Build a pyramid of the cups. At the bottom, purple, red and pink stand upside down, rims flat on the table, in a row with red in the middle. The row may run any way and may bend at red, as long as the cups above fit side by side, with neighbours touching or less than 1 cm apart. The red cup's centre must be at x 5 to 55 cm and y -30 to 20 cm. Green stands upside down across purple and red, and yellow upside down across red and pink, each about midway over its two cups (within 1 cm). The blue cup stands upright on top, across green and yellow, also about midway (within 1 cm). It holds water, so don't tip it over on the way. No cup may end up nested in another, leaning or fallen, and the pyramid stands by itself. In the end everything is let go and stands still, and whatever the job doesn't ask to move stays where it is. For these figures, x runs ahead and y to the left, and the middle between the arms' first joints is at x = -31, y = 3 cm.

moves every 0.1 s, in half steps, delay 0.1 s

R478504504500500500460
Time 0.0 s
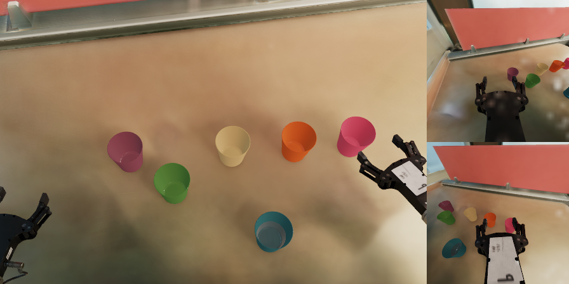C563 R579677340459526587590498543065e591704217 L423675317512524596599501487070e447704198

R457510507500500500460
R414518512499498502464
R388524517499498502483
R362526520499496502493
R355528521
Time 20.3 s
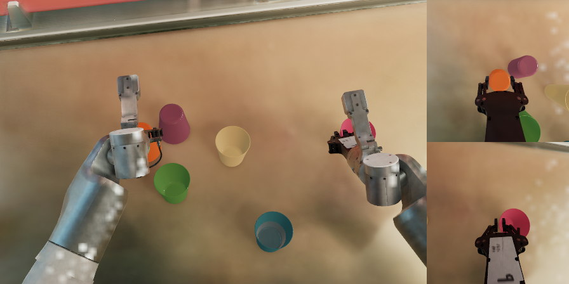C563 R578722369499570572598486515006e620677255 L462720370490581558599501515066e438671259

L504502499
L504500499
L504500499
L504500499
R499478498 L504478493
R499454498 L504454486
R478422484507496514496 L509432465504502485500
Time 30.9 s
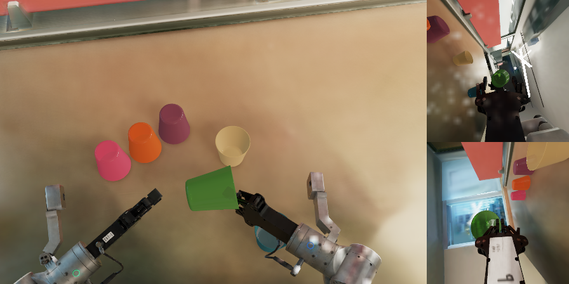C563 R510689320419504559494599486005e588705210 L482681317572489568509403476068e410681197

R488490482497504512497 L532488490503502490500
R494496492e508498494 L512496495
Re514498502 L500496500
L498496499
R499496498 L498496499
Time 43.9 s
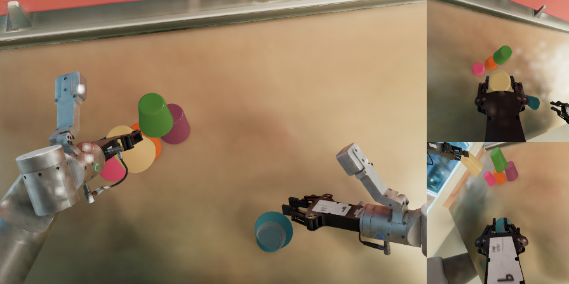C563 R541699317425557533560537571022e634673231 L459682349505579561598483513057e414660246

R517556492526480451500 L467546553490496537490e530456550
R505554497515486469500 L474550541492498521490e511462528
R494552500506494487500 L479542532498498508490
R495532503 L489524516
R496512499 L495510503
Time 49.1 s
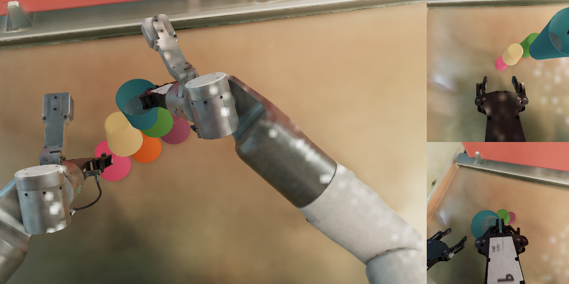C563 R474672368455569556585514551006e563652289 L443686338491581558599502513068e401641237

R469524537
R470528535497500495496e456448501
R484530521e477464502
R499520510
R500512500500500500518
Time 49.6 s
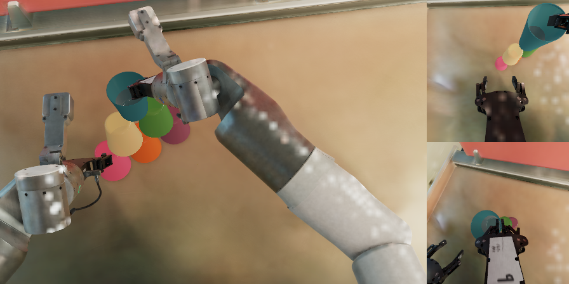C563 R468678375457572555585513550007e557645289 L443686338491581558599502513068e401641237

R499508498500500500518
R501504498500500500514
hold
R502504501
R500504500
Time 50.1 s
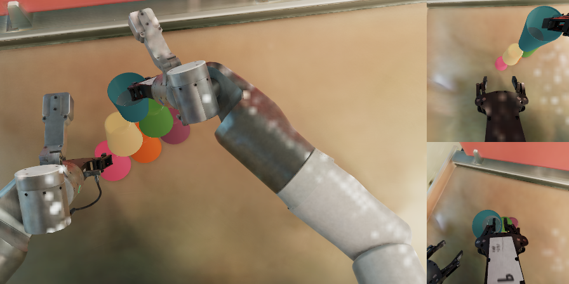C563 R469678374457572555585513550022e558644289 L443686338491581558599502513068e401641237

hold
R506478493
R511452484
R509412465
R508388448e528466510
R497404449501498502540e525462509
R498430460504498499540
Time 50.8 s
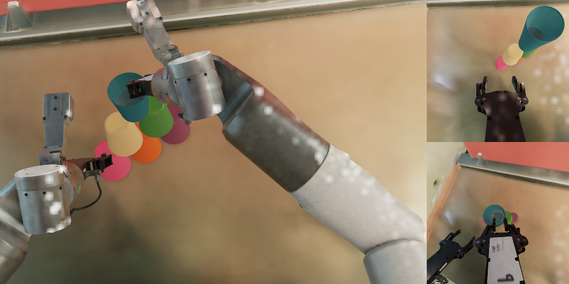C563 R470659364457572554586514550043e561641290 L443686338491581558599502513068e401641237

R498470477502498499536
R498486493502500501518
R502496501499500502507
hold
hold
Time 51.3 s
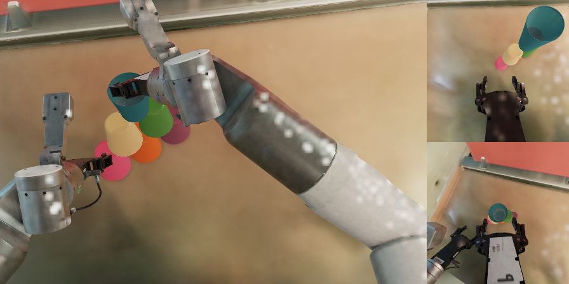C563 R470657362457572554585513550069e562639291 L443686338491581558599502513068e401641237

hold
hold
hold
hold
hold
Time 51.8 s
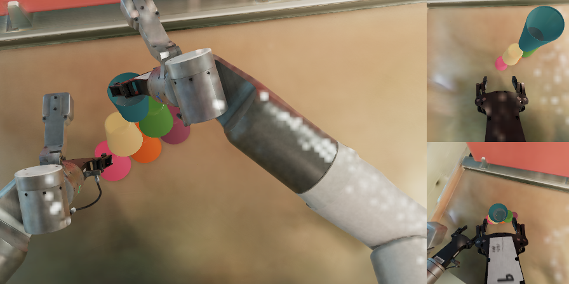C563 R470656362456572554585514551069e563639291 L443686338491581558599502513068e401641237

hold
hold
hold
hold
hold
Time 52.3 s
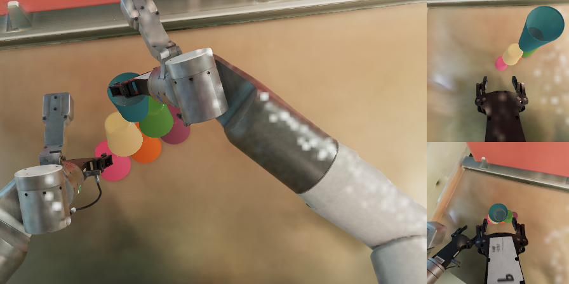C563 R470656362456572554585514551069e563639291 L443686338491581558599502513068e401641237

hold
hold
hold
hold
hold
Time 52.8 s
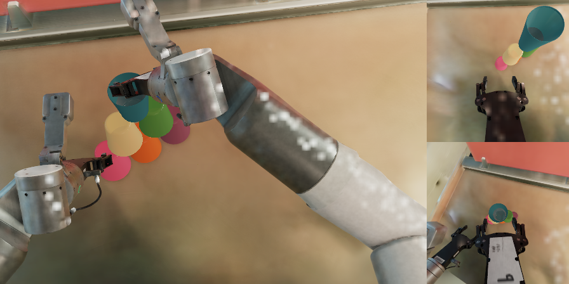C563 R470656362456572554585514551069e563639291 L443686338491581558599502513068e401641237

done
